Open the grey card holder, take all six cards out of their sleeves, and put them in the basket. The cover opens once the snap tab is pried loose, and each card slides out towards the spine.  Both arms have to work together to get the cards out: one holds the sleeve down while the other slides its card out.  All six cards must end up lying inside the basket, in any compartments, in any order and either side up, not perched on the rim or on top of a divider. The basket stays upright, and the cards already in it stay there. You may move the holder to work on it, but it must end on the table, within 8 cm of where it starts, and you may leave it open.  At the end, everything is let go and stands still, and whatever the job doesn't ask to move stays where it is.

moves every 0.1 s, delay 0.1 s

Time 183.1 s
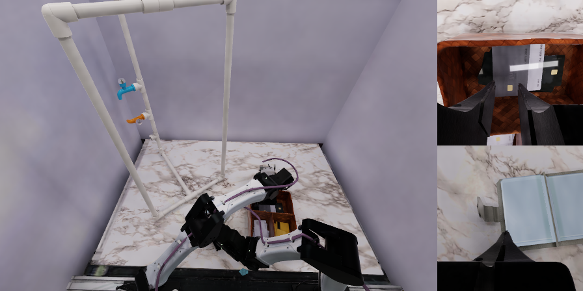C545 R491706327436544563571505570000 L550690360516588545599487491022

R517529492495498488500 L463458502497493496480
R517528492495498488500 L451466503495491497493
R517528492495498488500 L458476503494492498500
R517528492495498488500 L460483500492488498500
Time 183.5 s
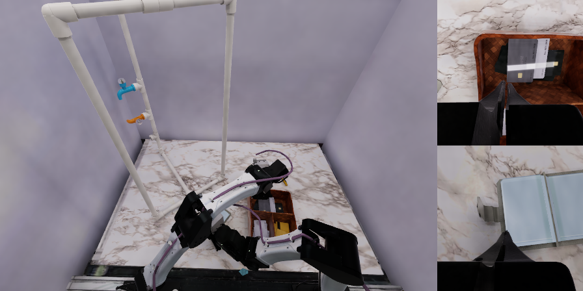C545 R491706327436544563571505570000 L541680361516588546599485495000

R517528492495498488500 L462488495489485497500
R517528492495498488500 L457495490485481497500
R517529492495498488500 L454495488483478497500
R510515495497498493500 L456492490484477496500
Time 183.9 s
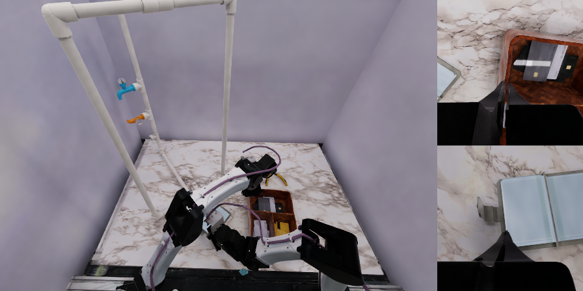C545 R491706327436544563571505570000 L531679361511591540598484509000

R504501498499499497500 L461492489484478496500
R500493500500499500500 L467493487486482497500
R502485499 L468496486485481497500
R503476499500499500500 L467498485483479497500
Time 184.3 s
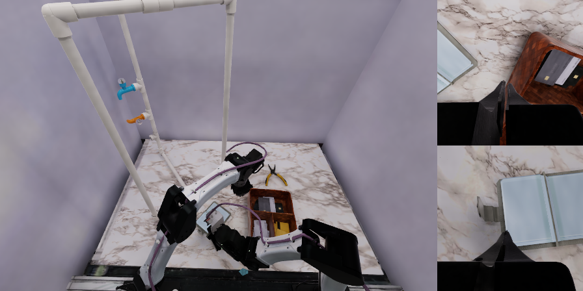C545 R491705327436545563571504570000 L521679360506595531594484530000

R503472498 L464499485482476497500
R499468499501499503500 L463500486481475497500
R489475495502504504500 L464500484481475497500
R481484491502509505500 L466499483481475497500
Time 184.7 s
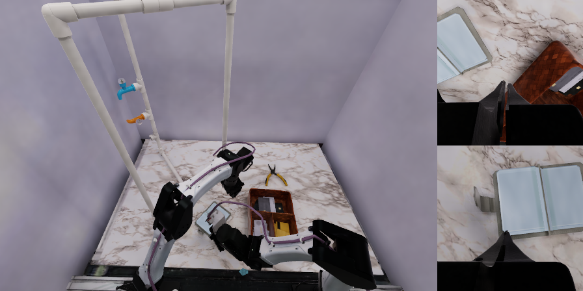C545 R495704325438549562571502570000 L511682359502598519586489550000

R477490494502510505500 L467499483481475496500
R476493502503510507500 L467498483481474496500
R483491511503508507500 L480509483485480497500
R486486513503507508500 L494520483489486498500
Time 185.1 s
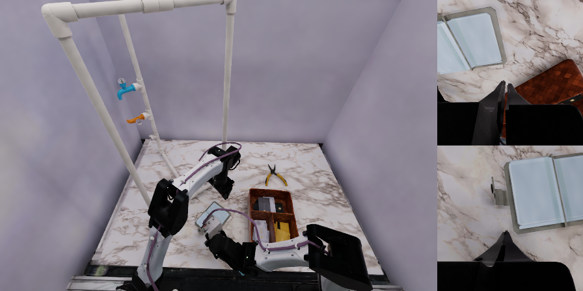C545 R493707320443551564575500566000 L502685358501600505572496569000

R484479510503504509500 L504519484492492498500
R482477509503503510500 L511520489496495497500
R482477509503502509500 L514517494498496497500
R482477509503502509500 L512520495498497498500
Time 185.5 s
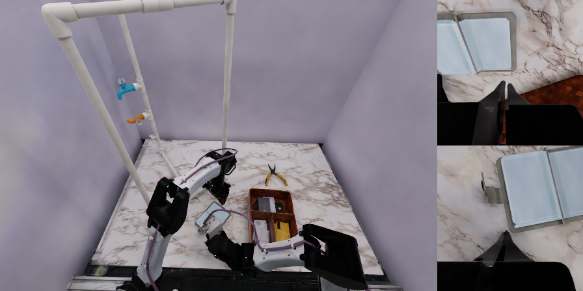C545 R494708321446551566577499564000 L501692354500600499566501575000

R483479508502501509500 L511519495497497498500
R487484506502501507500 L508518495496498499500
R493491504501501504500 L505519494495498499500
R498496502 L502519493495498500500
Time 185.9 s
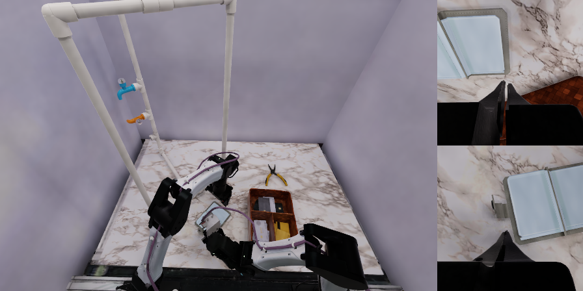C545 R489703323443546568577502563000 L504695354502600502566497575000

R500499502 L500519492495498500500
L500517493495498500500
L500517493495498500500
L500516493495498500500
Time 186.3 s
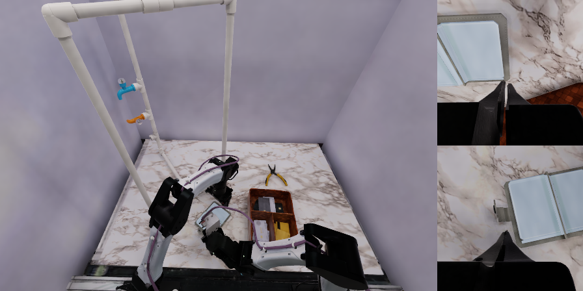C545 R488702323443545568578503563000 L504699354502600502566497575000

L500515492494498501500
L500512492494498501500
L500509493494498501500
L500507493494499501500
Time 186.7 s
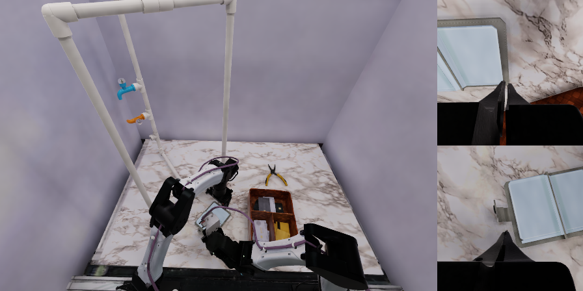C545 R488702323443545568578503563000 L504701354502600502565497576000

L499506492494499501500
L500506492494499501500
L500504494495499500500
L500501496497499500500
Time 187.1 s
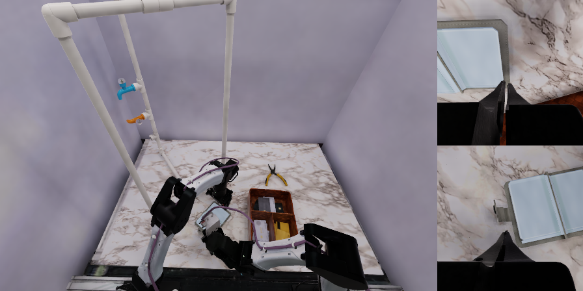C545 R488702323443545568578503563000 L504703354502600500565499576000

L500497497
L499496499
L500497500
L500497501
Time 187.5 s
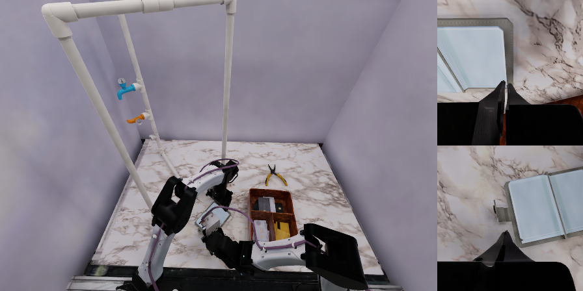C545 R488702323443545568578503563000 L504704352502600497565501576000

L501497502
L501497502
L501498502
L501498502
hold
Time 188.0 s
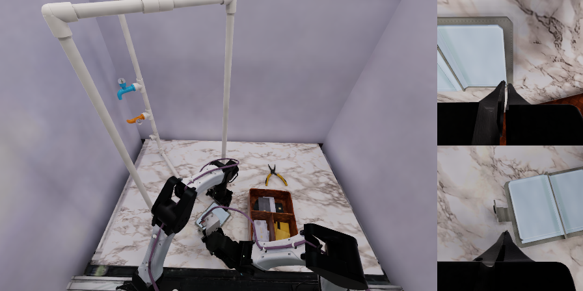C545 R488702323443545568578503563000 L504703353502600497565501576000

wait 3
R500503499 L499502500
R501505500 L499505500
R501507500 L499508500
R501508500 L499510500
R500510500 L498513500
R500509500 L498515499
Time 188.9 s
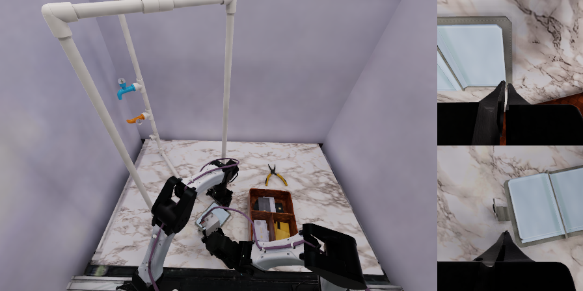C545 R489703323443546568578503563000 L505703353502600497565501576000

R500509501 L497515499
R501509501500499501500 L496515497
R501507500 L495514496
R501505500 L495514496
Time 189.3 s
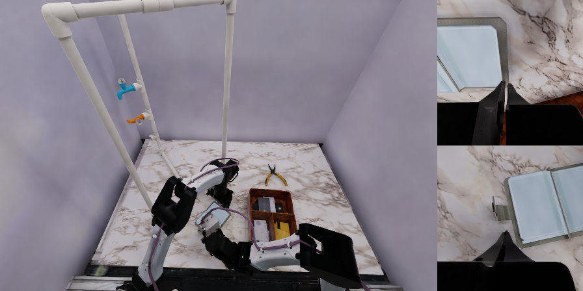C545 R489705323443546568578503563000 L505703354503600499565499576000

R500503500 L495514495
R500502501 L495514495
R500503500 L495512496
R500503500 L497508498
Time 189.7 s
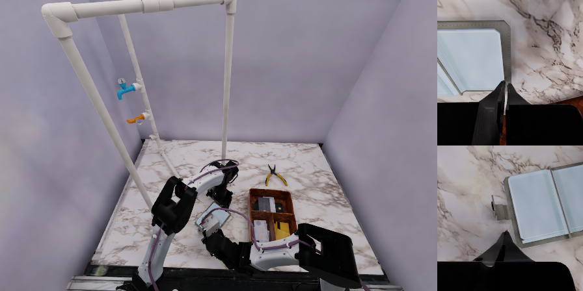C545 R488705323443546568578503563000 L504705353502600498565500576000

R501503500 L499503500
R501502500 L500502500
L500502500
hold
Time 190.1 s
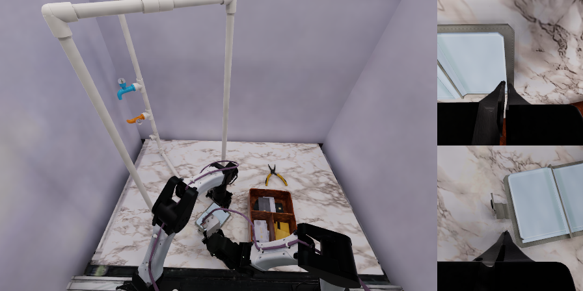C545 R489706323442546568577504563000 L504706352502600497565501576000

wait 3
R503500506501501500500 L493513497498499504500
R506500512501503500500 L487524494496499508500
R508500515500504500500 L487524493496499507500
R508500516500504500500 L488522493496500507500
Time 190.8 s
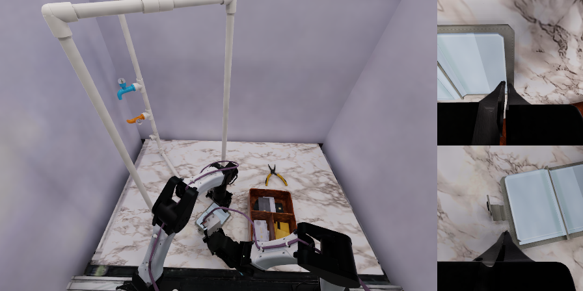C545 R490706325443545569578504562000 L504706352502600497565501576000

R506500512500503500500 L488522493496500507500
R506500511501504499500 L488522493496500507500
R507499511501504499500 L488522493496500507500
R507499510501504499500 L488522493496500507500
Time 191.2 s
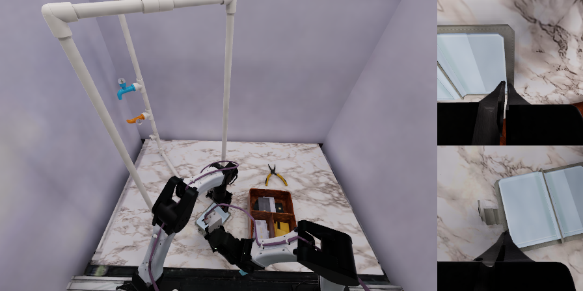C545 R490706326443545568578505562000 L504706352502600497565501576000

R507493511502505500500 L488522493496500507500
R506486513503505502500 L488522493496500507500
R506481514503506503500 L488522493496500507500
R506475516504506504500 L488522493496500507500
R507470518504507506500 L488522493496500507500
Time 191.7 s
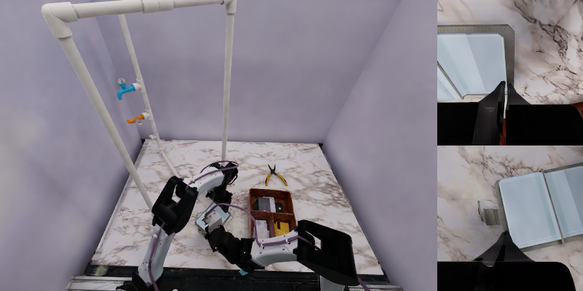C545 R490706327442546568578506562000 L504706352502600497565501576000

R507466519505507507500 L488522493496500507500
R509466520505508506500 L488522493496500507500
R510470520505508505500 L488522493496500507500
R510478516504507503500 L488522493496500507500
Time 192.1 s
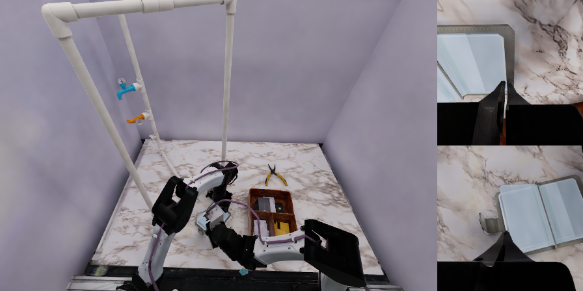C545 R490700329441541570579509561000 L504706352502600497565501576000

R509482514503507502500 L488522493496500507500
R508483511503505502500 L488522493496500507500
R506483508502504503500 L488522493496500507500
R506484508502504503500 L488522493496500507500
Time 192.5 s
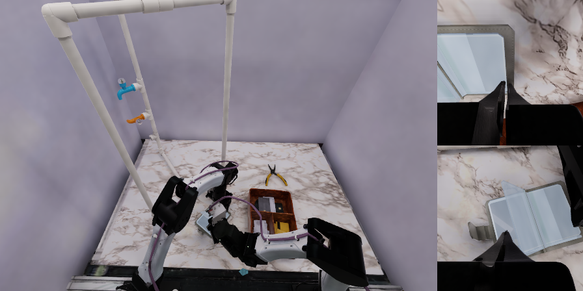C545 R491699333444540573581509558000 L504706352502600497565501576000

R506485508502504502500 L488522493496500507500
R506489507502504501500 L488522493496500507500
R506492506501504500500 L488522493496500507500
R505492505501503500500 L488522493496500507500
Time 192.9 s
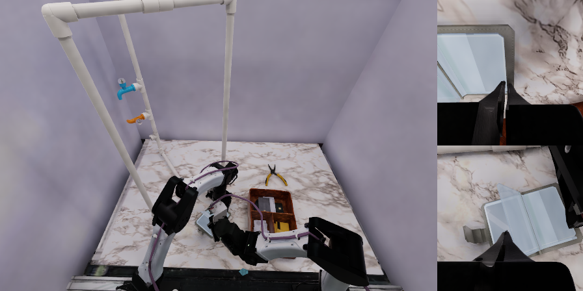C545 R492698334445539574582509557000 L504706352502600497564501576000

R505492504501503500500 L488522493496500507500
R504492504 L488522493497500507500
R504492503 L488522493496500507500
R504492503 L488522493496500507500
R503492503 L488522493496500508500
R503492503 L488522493496500508500
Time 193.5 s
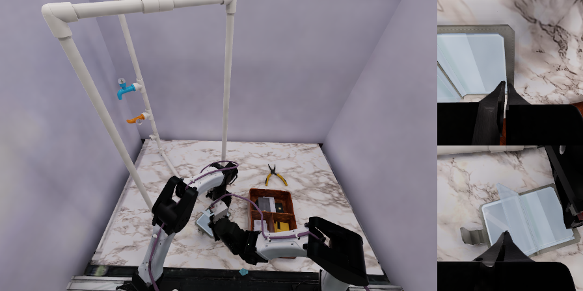C545 R493698335446539574583509556000 L504706352502600497564501576000

R502492502 L488522493496500507500
R501492501 L488522494497500508500
R499494501 L488522494497500508500
R498497500 L488522493496500507500
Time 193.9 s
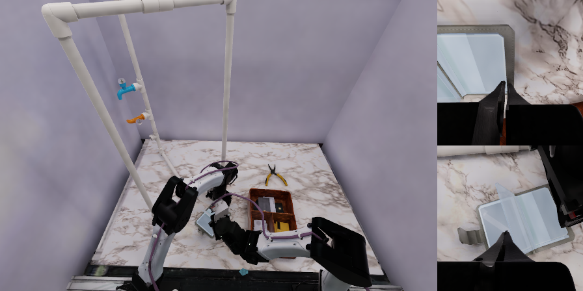C545 R494697336447539575584508554000 L504706352502600497564501576000

R498500500 L487522494496499507500
R498500500 L487522494497500508500
R498500500 L488522493497500508500
R498500500 L488522493496500508500
R498500500 L487522494496499508500
R498500500 L487522494497500507500
R498500500 L487522494497500507500
R498500500 L487522494497500508500
R498500500 L487522494496500508500
R498500500 L488522493496500508500
R498500500 L487522494497500507500
L488522494497500507500
L487522494496500508500
L488522493496500508500
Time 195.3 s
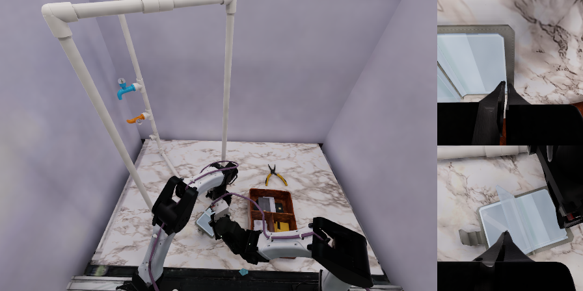C545 R494696336447539576584508554000 L504706352502600497564501576000

L488522494496500508500
L493508497498500504500
L498494500500499501500
L501487502501500499500
L502479501
L502471503502500498500
R510501505499501499500 L493463511502500499500
R520500511499503497500 L484456520501499500500
R524500512498504497500 L482456522
R531501516498505495500 L472458520
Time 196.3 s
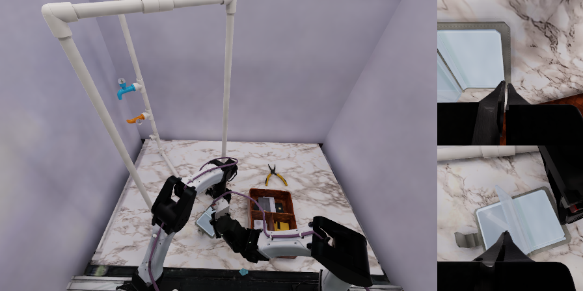C545 R495696338449539576585508553000 L503701356503600498564500577000

R536501516497505493500 L463466510
R530503508497501493500 L460468497497502502500
R523506499497497492500 L460464492
R506506478498490492500 L470465486501503499500
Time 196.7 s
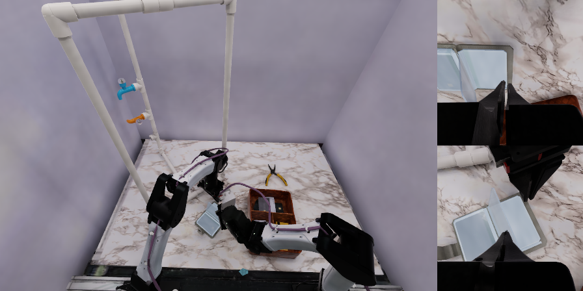C545 R502695345454540579588508547000 L494697360502600496562502578000

R494507463498484493500 L477467480502503499500
R488505457499482494500 L485472479502503499500
R482508455499480495500 L487478481502502499500
R479511458499480495500 L488482482502501499500
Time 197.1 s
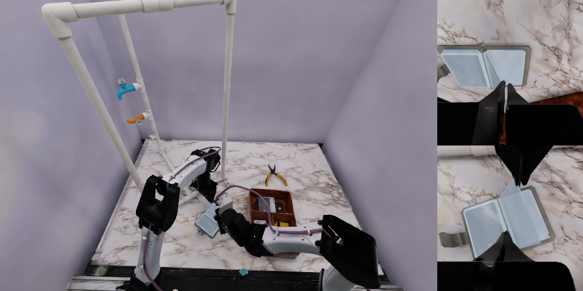C545 R498695338446543573582507556000 L487693356501600495563503577000

R479514462500482495500 L488482485503501498500
R486521472500486496500 L488483482505501498500
R492528482500491496500 L489486478506501497500
R498522491501495498500 L489491470506500498500
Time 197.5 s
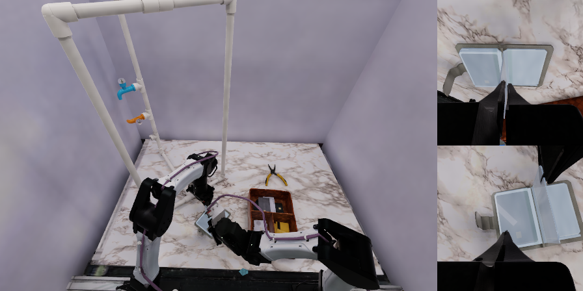C545 R492698329437545564573506568000 L483694350500600493564506577000

R501514493501496498500 L491493470506500497500
R503508493501497499500 L496492479506500497500
R504505493501497499500 L501495487506500497500
R505506493501497498500 L505498492506500497500
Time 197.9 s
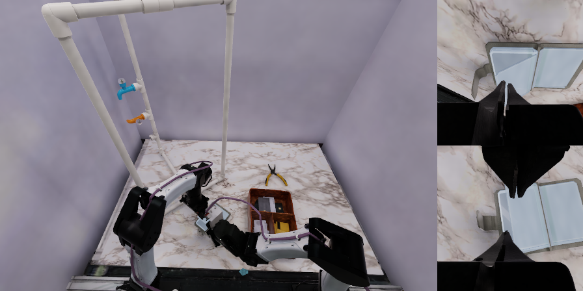C545 R490701329436545563572506569000 L478695339500600492564506577000

R506507493501497498500 L505501492505500498500
R506507493500498497500 L504497494505499498500
R503503496 L504494497505499498500
L505493499505498498500
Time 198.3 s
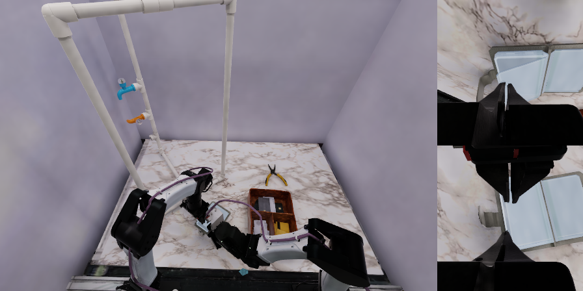C545 R491703327435545561571505571000 L479700336500600493565505576000

L505494499505499498500
L505495498504499498500
L504495498504499498500
L503495497504499498500
